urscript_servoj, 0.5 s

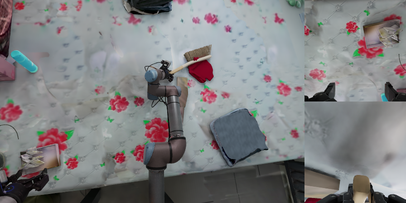R joints 90 -11 22 -130 -128 49, 991 -331 39, 38 -62 -68, 85 53 0, 27. L joints 73 -127 112 -101 -81 -15, 369 372 426, 48 1 -88, -1 100 1, 88. Camera 458 -4 1242, 25 -14 -96, -2 -99 14
servoj([1.5726, -0.1872, 0.3794, -2.2674, -2.2313, 0.8519]) # right
rq_move(176) # right
servoj([1.2674, -2.2117, 1.9463, -1.7711, -1.4176, -0.2639]) # left
rq_move(0) # left

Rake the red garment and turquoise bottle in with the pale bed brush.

servoj([1.5682, -0.2047, 0.3636, -2.1062, -2.2916, 1.0418]) # right
rq_move(255) # right
